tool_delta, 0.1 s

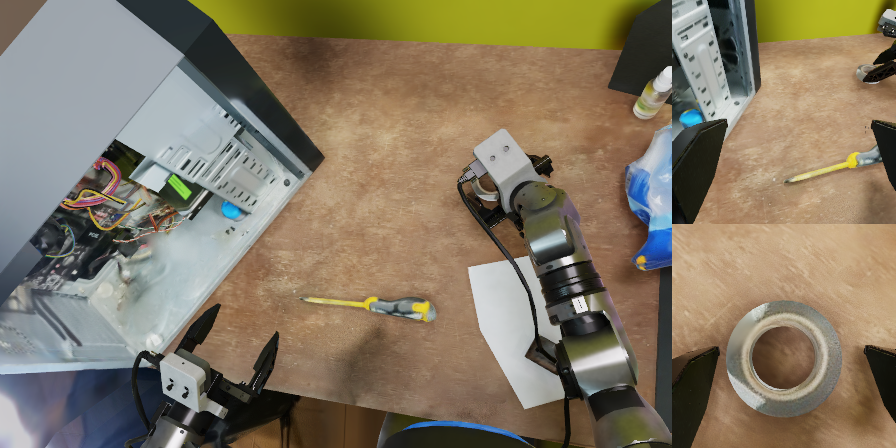R 32 847 242, -33 79 51, 83 -1 55, 81. L -281 681 29, 40 28 87, 91 -3 -41, 82. Camera 866, -23 95 21, 97 24 0

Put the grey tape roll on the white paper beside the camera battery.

R500498501501501501501 L500500500
